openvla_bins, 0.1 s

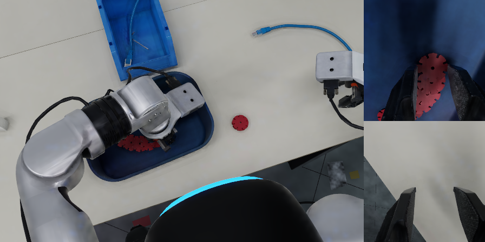R 300 -51 669, -10 29 95, 14 -94 30, 40. L -35 23 700, 10 23 97, 60 76 -24, 31. Camera 693, 0 -30 -96

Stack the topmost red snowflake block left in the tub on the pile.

128 128 128 128 128 128 121 129 128 126 128 129 128 75
